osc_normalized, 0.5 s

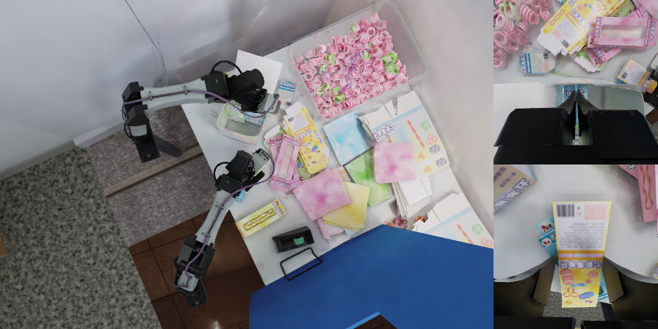R 346 29 37, 41 17 -90, 40 -92 0, 76. L 477 212 194, 57 -42 -71, -60 -80 -1, 2. Camera 339 -25 1284, 2 6 -100, 94 -33 0

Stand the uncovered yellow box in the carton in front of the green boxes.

[0.000, 0.000, -0.005, 0.000, 0.000, 0.000, -0.73, 0.001, 0.002, 0.001, 0.006, 0.005, -0.002, 0.71]
